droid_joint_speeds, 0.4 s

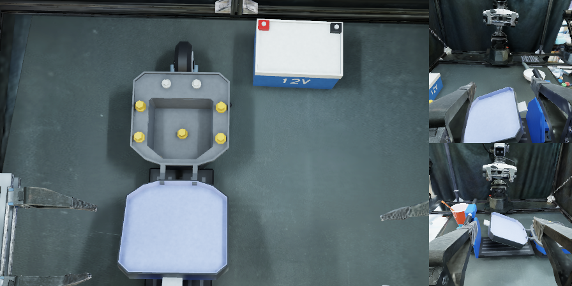R joints -1 -56 68 1 -15 -1, -1 -170 308, 1 100 4, 100 -1 1, 69. L joints 1 -55 70 -1 -14 -3, 6 171 284, 1 -100 -3, -100 -1 7, 69. Camera 9 18 883, 19 1 -98, 2 -100 -1

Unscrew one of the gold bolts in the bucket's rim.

[0.00, 0.00, 0.00, 0.00, 0.00, 0.00, 0.01, 0.23, 0.46, -0.53, 0.11, 0.72, 0.00, 0.15]
